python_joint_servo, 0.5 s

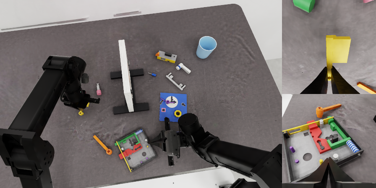R joints 28 95 23 27 -47 -37, 214 -47 27, 8 87 -49, 100 -10 -1, 0. L joints -15 134 116 -86 -2 4, 384 211 48, -24 9 -97, -31 -95 -1, 6. Camera 149 -6 747, 35 -4 -94, -14 -99 -1
right.servo_j([0.491, 1.665, 0.409, 0.469, -0.816, -0.642])
right.gripper.move(0.000)
left.servo_j([-0.269, 2.345, 2.032, -1.509, -0.038, 0.066])
left.gripper.move(0.006)

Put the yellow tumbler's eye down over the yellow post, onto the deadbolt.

right.servo_j([0.492, 1.677, 0.399, 0.431, -0.757, -0.641])
left.servo_j([-0.521, 1.960, 1.657, -1.332, -0.001, -0.981])
left.gripper.move(0.000)
